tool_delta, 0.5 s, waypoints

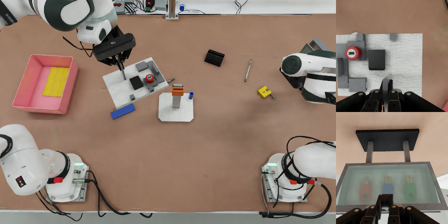R 703 812 544, 73 57 37, -45 0 89, 15. L -174 628 419, 8 98 -16, -89 0 -45, 8. Camera 1036, 0 93 36, 100 0 0

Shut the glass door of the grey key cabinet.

R477500516501501501485 L500500500500500500492
